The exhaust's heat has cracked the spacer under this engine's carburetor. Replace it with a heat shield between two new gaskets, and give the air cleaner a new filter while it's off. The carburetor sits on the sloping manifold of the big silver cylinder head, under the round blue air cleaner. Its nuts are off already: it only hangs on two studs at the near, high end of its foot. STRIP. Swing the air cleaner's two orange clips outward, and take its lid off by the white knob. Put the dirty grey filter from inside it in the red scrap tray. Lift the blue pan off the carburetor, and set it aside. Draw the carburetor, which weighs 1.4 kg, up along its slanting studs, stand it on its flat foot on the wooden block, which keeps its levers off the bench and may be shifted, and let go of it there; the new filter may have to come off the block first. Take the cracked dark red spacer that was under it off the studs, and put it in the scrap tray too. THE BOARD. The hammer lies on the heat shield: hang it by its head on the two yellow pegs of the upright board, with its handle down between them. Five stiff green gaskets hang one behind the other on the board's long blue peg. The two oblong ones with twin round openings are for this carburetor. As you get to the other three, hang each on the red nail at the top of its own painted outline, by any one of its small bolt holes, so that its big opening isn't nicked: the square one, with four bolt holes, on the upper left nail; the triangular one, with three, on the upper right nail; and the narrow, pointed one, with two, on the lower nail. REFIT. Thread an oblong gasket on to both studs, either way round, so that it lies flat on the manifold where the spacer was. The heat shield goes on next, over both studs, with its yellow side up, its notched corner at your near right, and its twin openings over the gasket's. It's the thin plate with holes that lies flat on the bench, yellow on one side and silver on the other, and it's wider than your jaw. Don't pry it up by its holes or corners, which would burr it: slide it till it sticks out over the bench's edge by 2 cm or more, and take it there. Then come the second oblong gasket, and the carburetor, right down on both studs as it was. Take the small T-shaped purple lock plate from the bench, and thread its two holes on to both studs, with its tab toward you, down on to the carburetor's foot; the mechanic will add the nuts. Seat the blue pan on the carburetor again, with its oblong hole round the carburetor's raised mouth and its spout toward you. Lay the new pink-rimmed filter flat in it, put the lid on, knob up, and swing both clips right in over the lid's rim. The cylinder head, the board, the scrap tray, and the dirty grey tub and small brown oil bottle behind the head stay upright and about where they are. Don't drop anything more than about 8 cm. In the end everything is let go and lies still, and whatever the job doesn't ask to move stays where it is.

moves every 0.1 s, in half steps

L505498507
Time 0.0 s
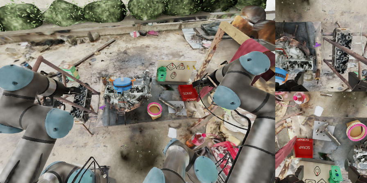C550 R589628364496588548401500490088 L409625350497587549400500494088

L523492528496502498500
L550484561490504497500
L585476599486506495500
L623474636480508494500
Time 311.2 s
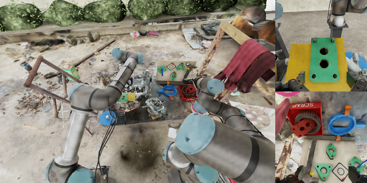C550 R600664411501564577400500501088 L470686402499566425400502503082

hold
hold
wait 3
R499500506
R494498524503502506500
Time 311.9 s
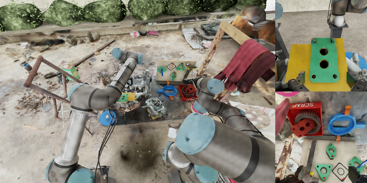C550 R600664411501564577400500501088 L470686402499566425400502503082

R485498549506506517500
R472496582513508527500
R457498612516510538500
R439504637519512548500
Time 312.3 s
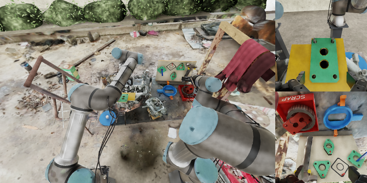C550 R597664420497561580401490504088 L470686402499566425400502503082

R421514653523514556500
R404526662522512564500
R386538662521512570500
R375552655519508572500
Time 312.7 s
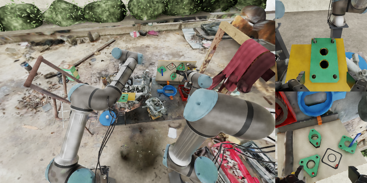C550 R587666438488551585407465507088 L470686402499566425400502503082

R366562640515506572500
R366568622512504567500
R374568600508500561500
R390560576507500551500
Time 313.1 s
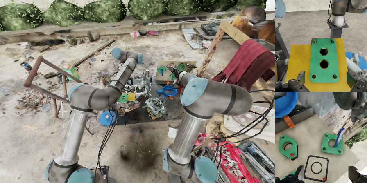C550 R571674454476541588420440507088 L470686402499566425400502503082

R417548552504498539500
R443532533504498524500
R466520519501500514500
R481510510501500508500
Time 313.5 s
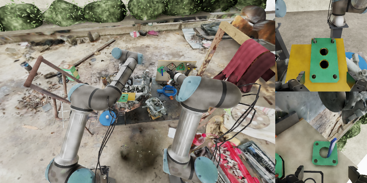C550 R564678459471536589428431505088 L470686402499566425400502503082

R491506505
R496502502
hold
hold
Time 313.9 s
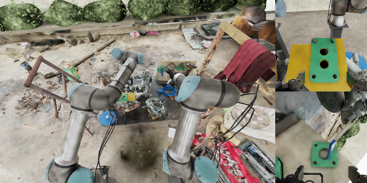C550 R563679459471536589430429505088 L470686402499566425400502503082

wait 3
R497504510
R494508520
R491512529498498500500
R491516535
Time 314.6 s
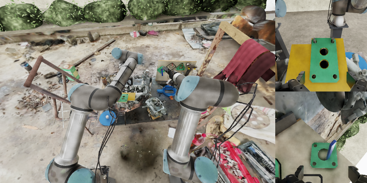C550 R562679461470536589430429505088 L470686402499566425400502503082

R488516537
R488518539
R488518541498498502500
R488518539
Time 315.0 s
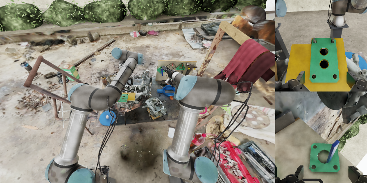C550 R560681466470536588430429505088 L470686402499566425400502503082

R488518539
R488516537
R491514531
R492512525
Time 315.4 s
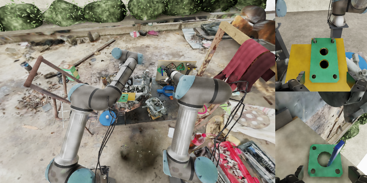C550 R559683470469536588430429505088 L470686402499566425400502503082

R494508518
R497506512
R499504506
R500502504
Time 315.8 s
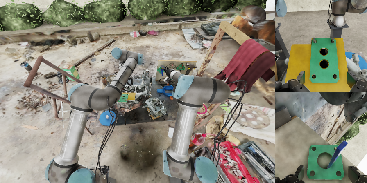C550 R558684472469536588430429505088 L470686402499566425400502503082

R500502502500500500460
R500502502500500500460
R500502500500500500460
hold
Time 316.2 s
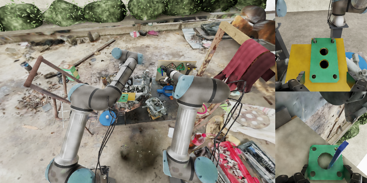C550 R558684472469536588430429505071 L470686402499566425400502503082

R500500500500500500460
R500500500500500500460
R500500500500500500460
R500500500500500500460
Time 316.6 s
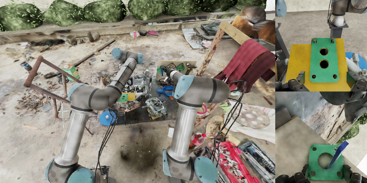C550 R558684472469536588430429505070 L470686402499566425400502503082

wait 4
R501494494
R499488486
R498486476
R497484464
R498484462
R498486456
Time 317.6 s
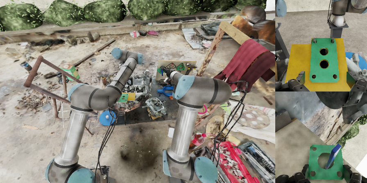C550 R558683468469536588430429505070 L470686402499566425400502503082

R498490454
R499492452
R498494456
R498494456
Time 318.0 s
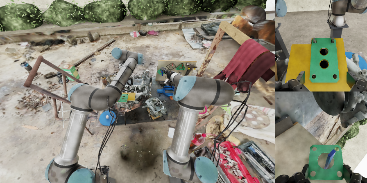C550 R557682463469536588430429505070 L470686402499566425400502503082

R498496456
R498496454
R498496458
R498496456
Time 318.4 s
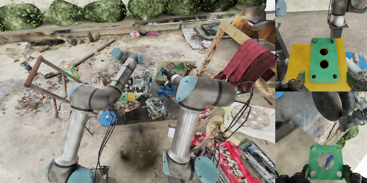C550 R557682458469536588430429505070 L470686402499566425400502503082

R498496454
R497496451
R498496456
R498496456
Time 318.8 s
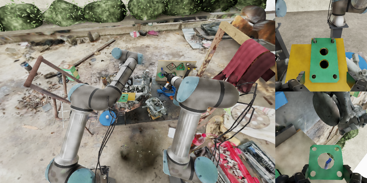C550 R557682452469536588430429505070 L470686402499566425400502503082

R500496454
R503496452
R504496462
R513492467
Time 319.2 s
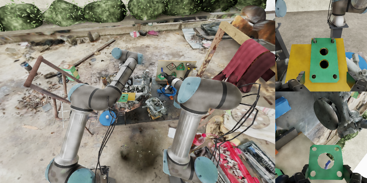C550 R557682447469536588430429505070 L470686402499566425400502503082

R521490470
R525490474
R532488481
R537488488
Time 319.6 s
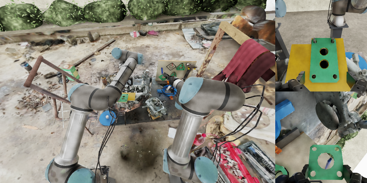C550 R559681444469536588430429505070 L470686402499566425400502503082

R543486492
R541488496500502498490
R542488498
R544488498
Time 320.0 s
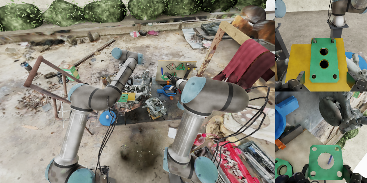C550 R564680444469536588430429505070 L470686402499566425400502503082

R546486498
R542488498
R542486498
R544486498
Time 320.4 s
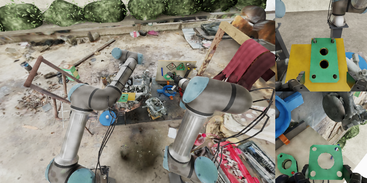C550 R569679444470537588430429505070 L470686402499566425400502503082

R546486498
R542488500
R542486506502502500490
R541486512502504500490
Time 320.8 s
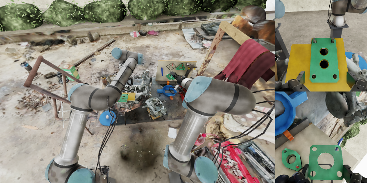C550 R574678444470537588430429506070 L470686402499566425400502503082

R539486516
R530488525502506502490
R523492534502508504490
R516494542501510506490
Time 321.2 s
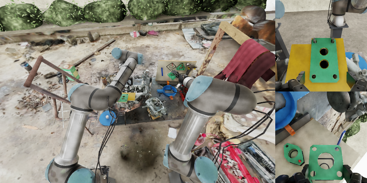C550 R578676446472536589430428507070 L470686402499566425400502503082

R511496535501510506490
R506496537501508506490
R505498537502508504490
R503498536502508504490
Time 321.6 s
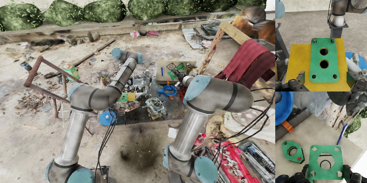C550 R579676451474535590433427509070 L470686402499566425400502503082

R501498536502508504490
R501498532502506504490
R499498530502506504490
R499498528
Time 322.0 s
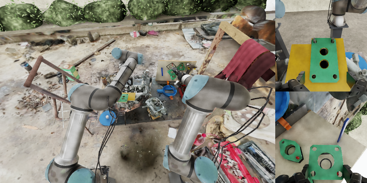C550 R579676455476534591434426511070 L470686402499566425400502503082

R499498526
R500498524
R500498522
R500498520
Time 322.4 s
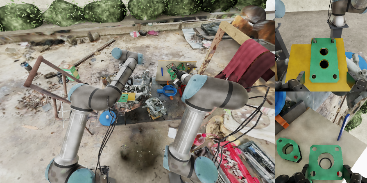C550 R579676458477533591435425511070 L470686402499566425400502503082

R500498518
R500498516500502502490
R501498514
R499500512
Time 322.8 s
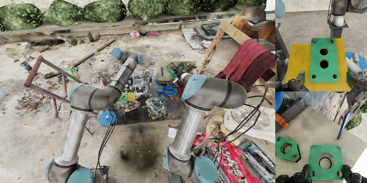C550 R579676460477533592435425511070 L470686402499566425400502503082

R499500510
R499500510
R499500510
R499498510
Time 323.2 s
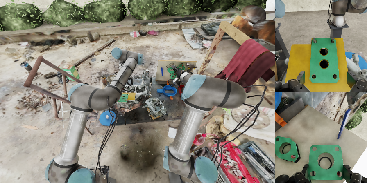C550 R579676461477533592435425511070 L470686402499566425400502503082

R501498508
R501498508
R501498508
R499500508
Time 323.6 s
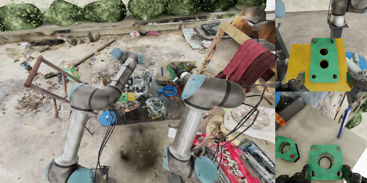C550 R579676462477533592435424511070 L470686402499566425400502503082

R499500508
R499500508
R499500510
R499498510
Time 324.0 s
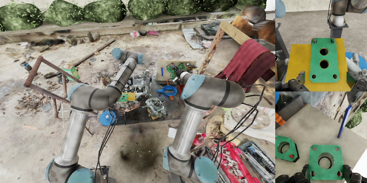C550 R579676463477533592435424511070 L470686402499566425400502503082

R499498508
R500498504
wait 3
R502500502
R502500504
R502500504
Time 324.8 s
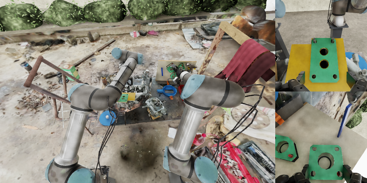C550 R579676464478533592435424511070 L470686402499566425400502503082

R500502504502500498490
R500502504
hold
hold
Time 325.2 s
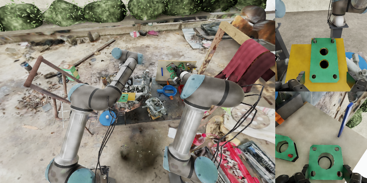C550 R579676464478533592435425511070 L470686402499566425400502503082

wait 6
R500500502
R502498502
R502498504
R501500506
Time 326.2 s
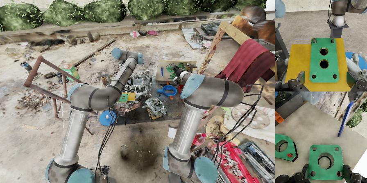C550 R579676465478532592435425511070 L470686402499566425400502503082

R501500508
R501500508
R501500508
R501502508
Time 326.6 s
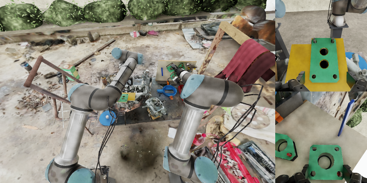C550 R579676466478532592435425511070 L470686402499566425400502503082

R501502508
R499502508
R499500506
R500500504
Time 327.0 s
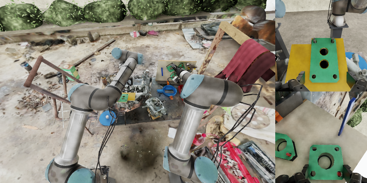C550 R579676466478532592435425511070 L470686402499566425400502503082

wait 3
R500502502
R502502504
R501500506
R501500506
R501500508
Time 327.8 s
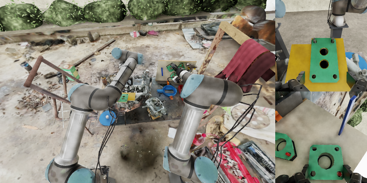C550 R579676467478532592435425511070 L470686402499566425400502503082

R499500506
R499500506
R499500506
R500500504
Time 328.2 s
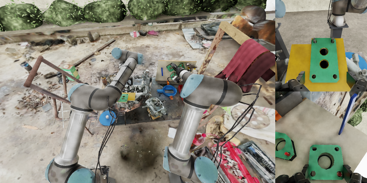C550 R579676468478532592435425511070 L470686402499566425400502503082

hold
hold
hold
hold
R500500500500500500514
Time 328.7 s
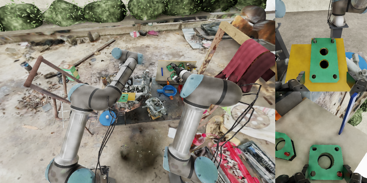C550 R579676468478532592435425511070 L470686402499566425400502503082

R500500500500500500509
R500500500500500500509
R500500500500500500509
R500500500500500500505
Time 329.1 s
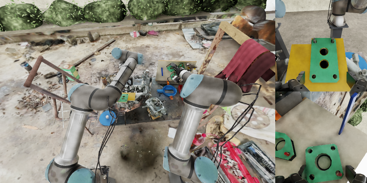C550 R579676468478532592435425511079 L470686402499566425400502503082

hold
hold
hold
hold
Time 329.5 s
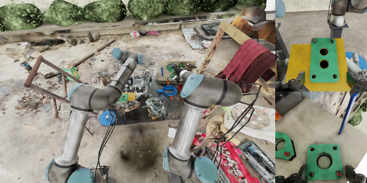C550 R579676468478532592435425511079 L470686402499566425400502503082

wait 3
R501500492
R499500486
R500500480
R500498482
R500496480
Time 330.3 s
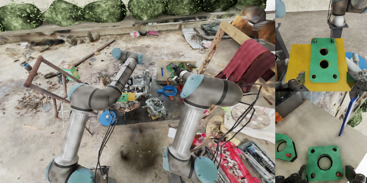C550 R579676467478533592435425511079 L470686402499566425400502503082

R500496482
R500496480
R500496482
R500498482
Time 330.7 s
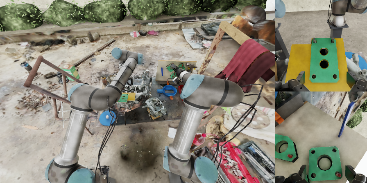C550 R579676465478533592435425511079 L470686402499566425400502503082

R500498484
R500498484
R501496486
R501496488
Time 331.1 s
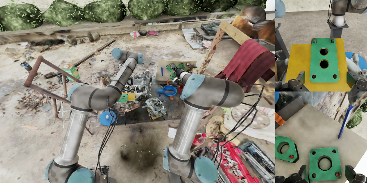C550 R579676463478533592435425511079 L470686402499566425400502503082

R501496488
R501496490
R501496490
R501496490
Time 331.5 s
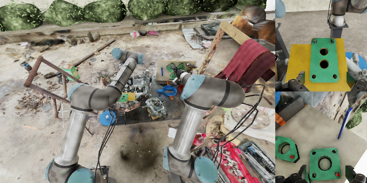C550 R579676462478533592435425511079 L470686402499566425400502503082

R501496490
R501498490
R501498490
R501498490
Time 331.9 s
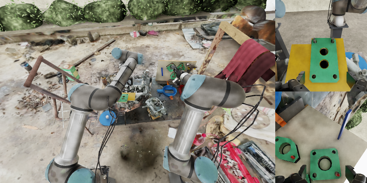C550 R579676461478533592435425511079 L470686402499566425400502503082

R501496490
R501496490
R501496492
R501496492
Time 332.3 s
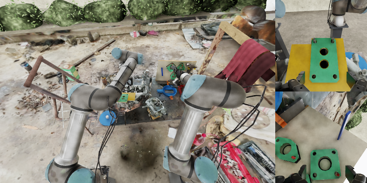C550 R579676460478533592435425511079 L470686402499566425400502503082

R501496494
R500496496
hold
hold
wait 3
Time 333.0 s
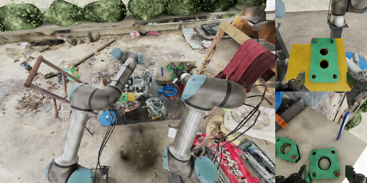C550 R579676459478532592435425511079 L470686402499566425400502503082

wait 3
L521494494508498505500
L563478476525494514500
L603462454542488520500
L610456444546486523500
L587464452537488516500
